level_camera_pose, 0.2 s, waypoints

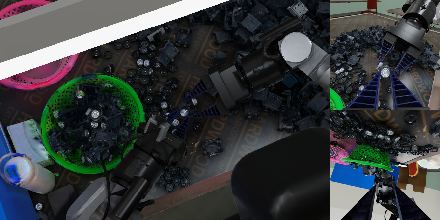R 63 1063 310, -81 51 -31, 47 22 -86, 40. L 41 1038 285, 54 29 79, 84 -10 -53, 23. Camera 1211, 0 96 28, 100 0 0
R516766327419551469547522414040 L510759321554529579584490447023

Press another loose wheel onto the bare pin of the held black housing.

R516766328419551469547522414015 L510759321554529579584490447006
